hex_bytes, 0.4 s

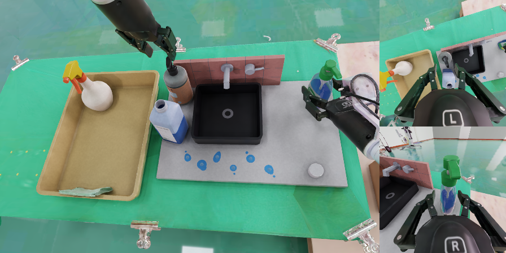R 224 622 410, -24 37 90, 97 1 25, 69. L -156 465 441, 9 97 24, 94 0 -33, 57. Camera 700, -17 88 45, 98 19 0

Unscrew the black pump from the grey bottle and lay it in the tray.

84C7F45BB8048027FA46C7F58079FF8637E76CA6BE
